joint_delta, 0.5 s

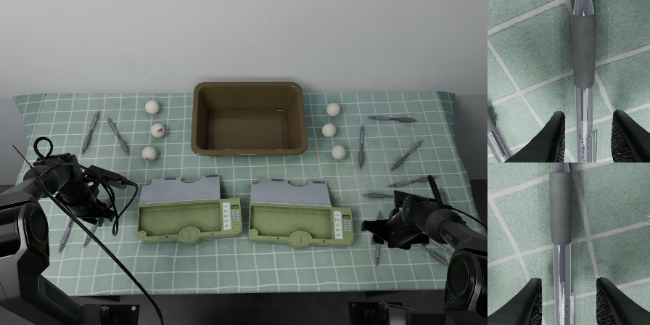R joints -14 89 -28 1 35 2, 186 -344 25, -4 1 -100, -25 -97 0, 32. L joints 15 108 -52 2 49 31, 249 367 28, -14 4 -99, -35 -94 1, 26. Camera 4 12 871, 42 -2 -91, -2 -100 1

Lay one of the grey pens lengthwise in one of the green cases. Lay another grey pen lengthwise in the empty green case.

R503533512509439494499 L499526512502463492501
